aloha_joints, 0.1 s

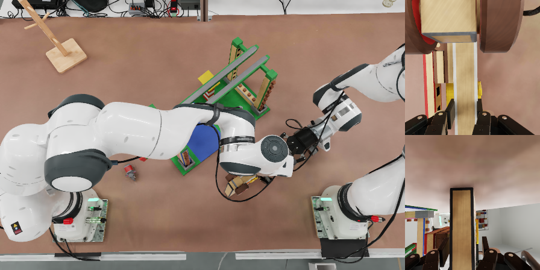R joints 7 20 0 -156 65 102 5, 166 -274 81, -53 81 -25, -84 -54 1, 49. L joints -64 39 -23 -91 21 130 -37, 109 -180 113, 3 -7 -100, -84 -55 1, 31. Camera -87 15 1036, 35 1 -94, -1 -100 -1
[-1.112, 0.682, -0.394, -1.589, 0.367, 2.268, -0.642, 0.36, 0.115, 0.352, 0.001, -2.724, 1.130, 1.787, 0.080, 0.56]

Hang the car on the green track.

[-1.112, 0.682, -0.394, -1.589, 0.367, 2.268, -0.642, 0.00, 0.103, 0.367, 0.001, -2.714, 1.122, 1.780, 0.068, 0.57]
